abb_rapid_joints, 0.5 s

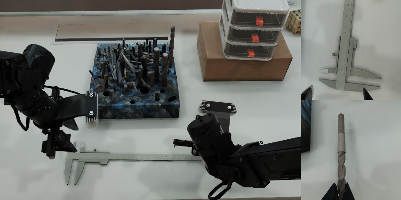R joints 38 93 37 12 31 33, 352 -148 42, 79 -5 -61, -13 -99 -9, 9. L joints -15 97 74 -54 19 71, 322 159 94, 8 -37 -93, -100 -5 -6, 55. Camera -124 13 718, 66 -4 -75, -5 -100 1
T_ROB_R: MoveAbsJ [38.2,92.8,36.7,11.9,31.5,32.7], vmax, fine, tool0;
T_ROB_R: g_MoveTo 9.5;
T_ROB_L: MoveAbsJ [-15.1,97.2,74.1,-54.3,18.7,71.0], vmax, fine, tool0;
T_ROB_L: g_MoveTo 54.7;

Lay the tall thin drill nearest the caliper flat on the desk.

T_ROB_R: MoveAbsJ [37.5,94.6,31.6,23.4,32.6,23.0], vmax, fine, tool0;
T_ROB_R: g_MoveTo 0.0;
T_ROB_L: MoveAbsJ [-17.6,105.0,83.0,-62.8,15.5,75.2], vmax, fine, tool0;
T_ROB_L: g_MoveTo 53.8;
